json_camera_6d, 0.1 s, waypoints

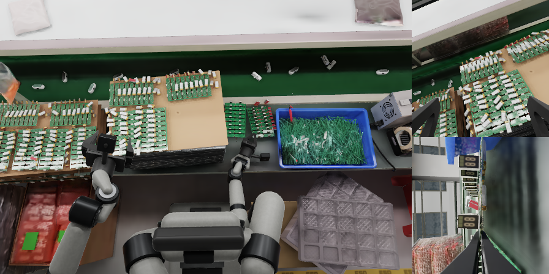R 230 -8 1352, 43 -76 48, 0 53 85, 2. L -273 3 826, 2 -75 66, 95 21 21, 89. Camera 1337, -1 -31 -95
{"right": {"position": [0.230, -0.008, 1.352], "rotation": [0.904, 0.363, -0.225, -0.004, 0.534, 0.846], "gripper": 0.002}, "left": {"position": [-0.273, 0.003, 0.826], "rotation": [0.301, -0.626, -0.720, 0.953, 0.215, 0.212], "gripper": 0.089}}

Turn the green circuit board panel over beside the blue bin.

{"right": {"position": [0.225, -0.026, 1.338], "rotation": [0.896, 0.379, -0.233, 0.015, 0.498, 0.867], "gripper": 0.000}, "left": {"position": [-0.273, 0.003, 0.826], "rotation": [0.301, -0.626, -0.720, 0.953, 0.215, 0.212], "gripper": 0.089}}
